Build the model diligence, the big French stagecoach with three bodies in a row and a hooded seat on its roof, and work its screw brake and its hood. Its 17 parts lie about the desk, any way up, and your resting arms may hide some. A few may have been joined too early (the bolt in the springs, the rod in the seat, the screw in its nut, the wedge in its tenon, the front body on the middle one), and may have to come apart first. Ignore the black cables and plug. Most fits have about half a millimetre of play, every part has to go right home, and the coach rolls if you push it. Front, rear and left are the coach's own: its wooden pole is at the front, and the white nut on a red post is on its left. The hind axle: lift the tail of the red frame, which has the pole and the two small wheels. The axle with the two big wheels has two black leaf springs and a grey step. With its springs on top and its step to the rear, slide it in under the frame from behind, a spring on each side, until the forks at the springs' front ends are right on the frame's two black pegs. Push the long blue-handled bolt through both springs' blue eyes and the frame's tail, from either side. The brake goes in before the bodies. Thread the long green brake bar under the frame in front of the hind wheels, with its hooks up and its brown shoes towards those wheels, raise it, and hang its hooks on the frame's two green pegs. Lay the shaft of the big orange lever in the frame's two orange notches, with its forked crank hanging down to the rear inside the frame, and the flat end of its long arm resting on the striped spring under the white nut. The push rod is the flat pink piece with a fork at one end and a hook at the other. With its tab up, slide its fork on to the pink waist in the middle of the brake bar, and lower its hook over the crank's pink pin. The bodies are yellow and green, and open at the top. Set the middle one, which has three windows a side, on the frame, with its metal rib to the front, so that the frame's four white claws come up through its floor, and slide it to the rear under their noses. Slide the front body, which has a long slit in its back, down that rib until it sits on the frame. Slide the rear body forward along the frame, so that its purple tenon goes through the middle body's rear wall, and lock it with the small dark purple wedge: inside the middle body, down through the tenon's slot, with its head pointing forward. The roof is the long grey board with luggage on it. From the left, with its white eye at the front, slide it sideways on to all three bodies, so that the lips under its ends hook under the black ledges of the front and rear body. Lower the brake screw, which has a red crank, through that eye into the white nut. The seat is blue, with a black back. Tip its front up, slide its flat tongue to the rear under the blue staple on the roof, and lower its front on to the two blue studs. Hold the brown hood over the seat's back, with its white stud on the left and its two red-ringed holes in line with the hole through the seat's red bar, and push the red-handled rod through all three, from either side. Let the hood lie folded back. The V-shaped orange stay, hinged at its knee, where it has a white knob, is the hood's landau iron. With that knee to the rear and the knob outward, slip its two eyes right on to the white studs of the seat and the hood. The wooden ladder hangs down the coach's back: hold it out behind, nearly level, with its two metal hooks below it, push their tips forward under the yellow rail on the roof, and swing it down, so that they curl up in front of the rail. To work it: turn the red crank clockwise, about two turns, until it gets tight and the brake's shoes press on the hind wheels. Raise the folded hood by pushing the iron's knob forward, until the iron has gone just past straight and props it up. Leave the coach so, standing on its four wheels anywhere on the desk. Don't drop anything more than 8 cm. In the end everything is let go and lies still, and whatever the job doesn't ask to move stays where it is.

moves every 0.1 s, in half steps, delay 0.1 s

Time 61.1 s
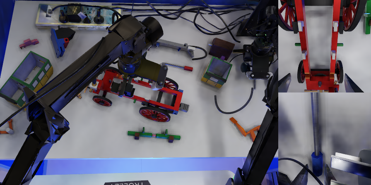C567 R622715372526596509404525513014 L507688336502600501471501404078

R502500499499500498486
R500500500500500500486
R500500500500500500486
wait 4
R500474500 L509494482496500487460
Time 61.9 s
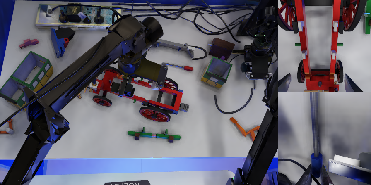C567 R622715372527596509404526513014 L507688336502600501471501404078

R500448500 L520488464491502471460
R499432498 L533478458491500459460
R499424498 L539476463492500454479
R491438486502494499490 L538482467490500455492
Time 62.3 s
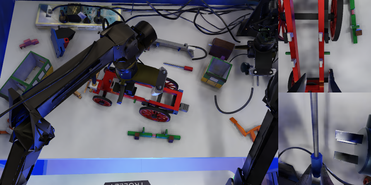C567 R622705372527596509404526513014 L510687328521598493471499404025

R482454476504486499490 L537486470491500457500
R471468467506472498490 L538488473491500457500
R465476469510462497490 L538488475490500455500
R461480468511456496490 L538492480490500455500
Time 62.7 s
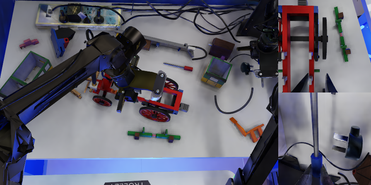C567 R617700365526595515403526501014 L515687322544589486471499404025

R461482470513454496490 L536492482490500455500
R459482471513454496490 L538496486491500457500
R459482471513456496490 L539498485492500461500
R459482469513456496490 L543508489496500474500
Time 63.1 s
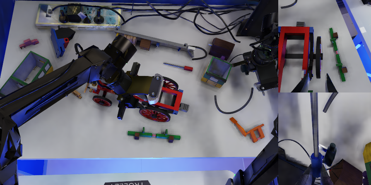C567 R609697357521594527407528477014 L520689318563575480472498404025

R458484467513456494490 L546514492500500485500
R459484469513454494490 L547522489501500491500
R459484469513454496490 L543532489
R458486467513454496490 L528518495
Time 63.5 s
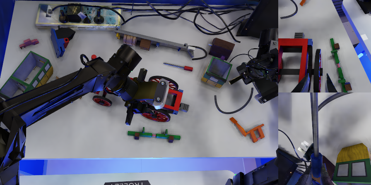C567 R601695349514591538416532455014 L528694315567571479471500404025

R456486468513456496490 L514504504
R456486468513456494490 L504496507
R456488468513456494490 L504498505
R456490466513454496490 L504498505
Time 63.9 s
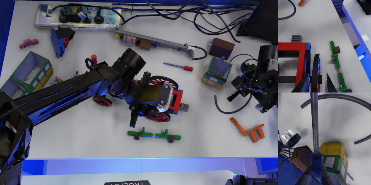C567 R593694341504588547431537437014 L529695315568571479471500404025

R456490466513454496490 L504498505
R456490466513454496490 L501498504
R456490466513456496490
R455492464513456494490
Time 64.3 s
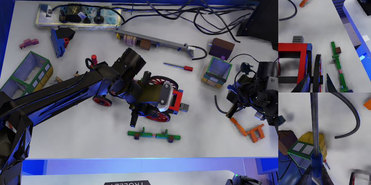C567 R585693333492585552451542424014 L529695315568570480472500404025

R453494463513454494490
R454498460511454496490
R454498460511454496490
R454498460511454496490
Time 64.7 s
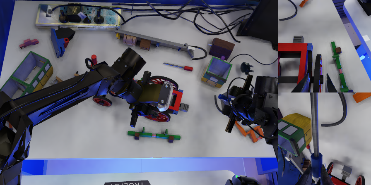C567 R576692324479581554474549417014 L529695315568570480472500404025

R452498461511456496490
R451500459511456496490
R453500458511456496490
R453502458511454496490
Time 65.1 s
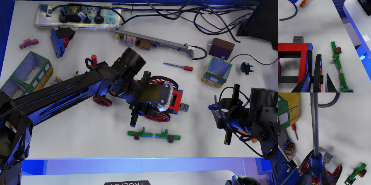C567 R568692316466578552497554416014 L529695315568570480472500404025

R453502458511454496490
R453504458511454496490
R453504458513456496490
R451504457511456496490
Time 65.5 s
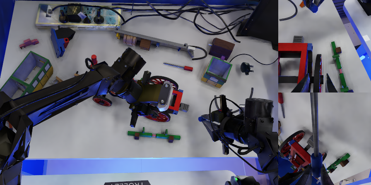C567 R559694308455576546521559422014 L529695315568570480472500404025

R453504456512456498490
R453504458512456498490
R453506456512456498490
R453504458512456498490
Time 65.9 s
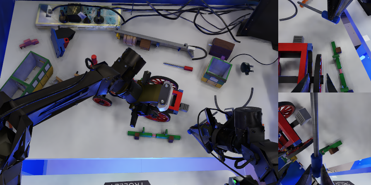C567 R551695299445575537542563435014 L529695315568570480472500404025

R453506458512456498490
R453506458512456498490
R453506458514458498490
R455504464514460498490
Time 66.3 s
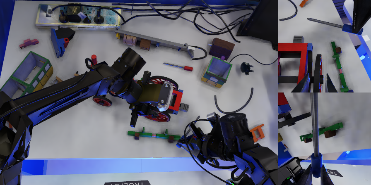C567 R543697291438574526557565450014 L529695315568570480472500404025

R461504470514464498490
R471502482511474501490
R475502487511476501490
R475502487511474501490
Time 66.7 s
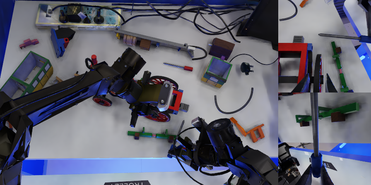C567 R536698284434574515567567468014 L529695315568570480472500404025

R477500488511474501490
R484498495509484501490
R492496507505492503490
R497494516505496503490
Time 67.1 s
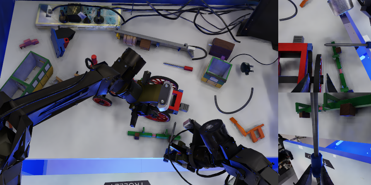C567 R534700282434574511571567477014 L529695315568570480472500404025

R495494518505496503490
R493490519506496505490
R493490519504496505490
R493488517504496505490
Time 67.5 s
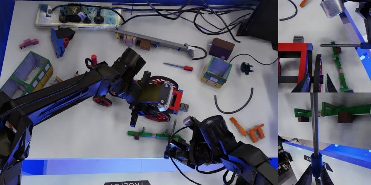C567 R535700285435575510571566476014 L529695315568570480472500404025

R493488511506496505490
R492490507506496505490
R493490504503496503490
R493492504503496503490
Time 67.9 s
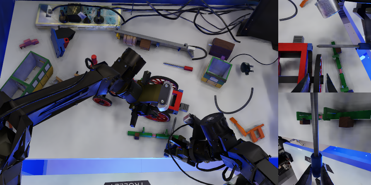C567 R535700286434575510571566477014 L529695315568570480472500404025

R492490502503496503490
R494492502504498505490
R495492504
R496496501
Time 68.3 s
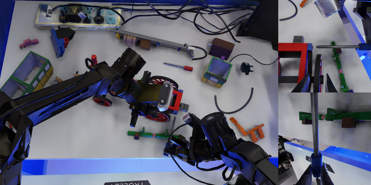C567 R534699286433573511570568479014 L529695315568570480472500404025

hold
hold
L500500500498500501476
L500500500500500500476
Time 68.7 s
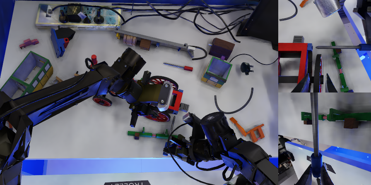C567 R534699286433573511570568479014 L530694316568570480472501404011

L499502498498500501489
L500502500498500501493
L500502500498500501493
L499502498498500501493
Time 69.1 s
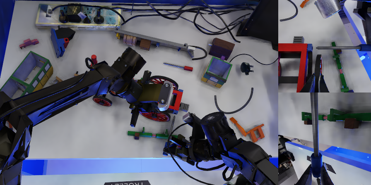C567 R534699286433573511570568479014 L530694316568570480472500404007

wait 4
R498502501502500499490
R496504501504500499490
R499504503
R501502504
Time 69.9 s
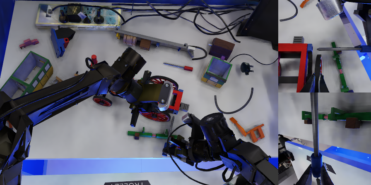C567 R533699286432573512570568480014 L530694316568570480472500404007

R503502510
R505502515
R505500515
R503494516
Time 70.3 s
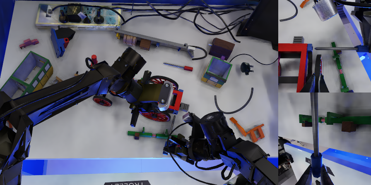C567 R534700288433574512571567479014 L530694316568570480472500404007

R501494516
R502496520
R505496523
R506496527508502498490
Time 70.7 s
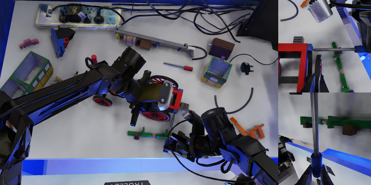C567 R534700289431572509570568478014 L530694316569570481472500404007

R508498531508502498490 L499500496
R509498535509504495490 L501502496
R507492536510500499490 L501502496
R508492537508498500490 L501500496
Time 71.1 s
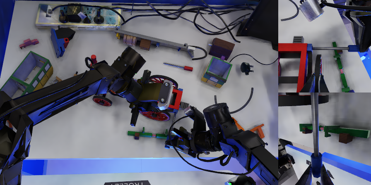C567 R536700293433574511570567477014 L530694316569570481472500404007

R506492538507498502490
R503492535507496502490
R503490535507496502490
R503490537507496502490
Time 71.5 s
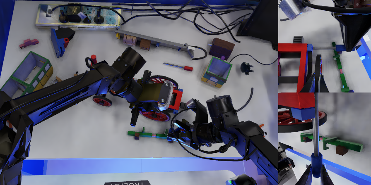C567 R538701299434574511571567477014 L530694316568570480472500404007

R502490533507496502490
R501490531505496503490
R500488527506496505490
R500488525506496505490
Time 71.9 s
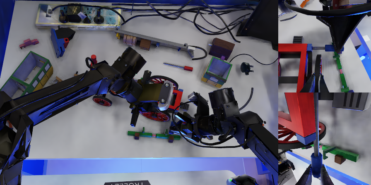C567 R540701304434574511571566477014 L530694316568570480472500404007

R499488523506496505490
R497488524508496504490
R497488524506498505490
R499488523506498505490
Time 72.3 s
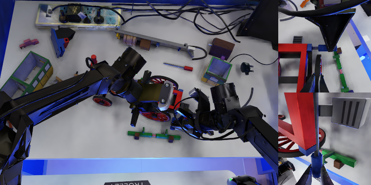C567 R541701307434574511571566477014 L530694316568570480472500404007

R497488518506496505490
R497488516506496505490
R495486518506496505490
R494486514506498505490
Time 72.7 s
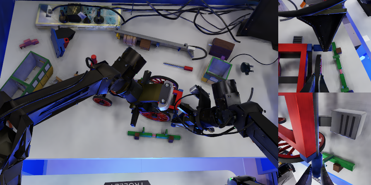C567 R541701309434575511571566477014 L530694316568570480472500404007

R493488513506498505490
R493488513508498504490
R493486513508498504490
R493488513508498504490
R493488513508498504490
R494488508508498504490
R492488502506498505490
R492488502506498505490
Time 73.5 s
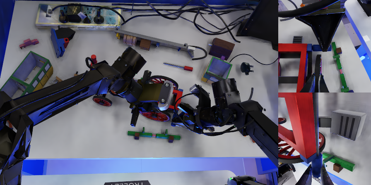C567 R541701309434575511571566478014 L530694316568570480472500404007

R492490502506498505490
R492492502
R492492502
R492492502
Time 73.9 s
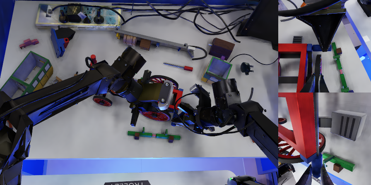C567 R541701309434575512572566478014 L530694316569570480472500404007

R492492502
R492492502
R494492502
R494492502
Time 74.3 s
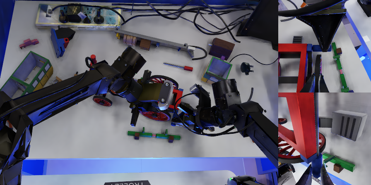C567 R541700309434574512571567479014 L530694316569570480472500404007

R494492502
R494494502
R494494502
R496494501 L498504501
R496494501
R496496499 L499504498
R496496499 L499504498
R496496499 L499504498
L499506498
L499506498
L499506498
R499504496 L501506497
R500508492 L501506497
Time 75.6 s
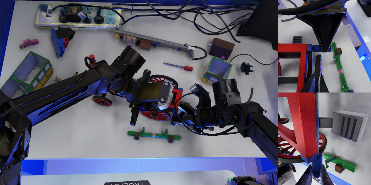C567 R541700309433573513571568479014 L530694316569570480472500404007

R501512489 L501506497
R502516487 L502504499
R503514489 L502504499
R505512488495500497490 L502504499
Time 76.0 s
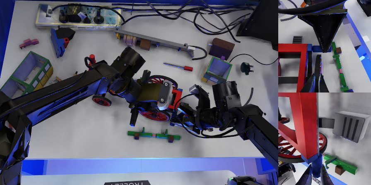C567 R540701309432572514569570481014 L529694316568570480472500404007

R500510475494502495490
R496510459494502495490
R497510465492500496490 L502502506
R495510464493496498490 L502502512
